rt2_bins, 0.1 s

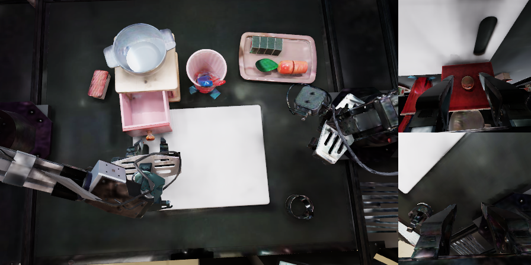R -43 -298 102, -2 7 -100, 80 -59 -6, 43. L -31 99 57, 56 3 -83, -4 100 0, 41. Camera -118 -9 699, 17 -2 -99, -5 -100 1

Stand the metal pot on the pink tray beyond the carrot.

0 116 128 129 127 124 120 79 123 129 135 128 128 128 68
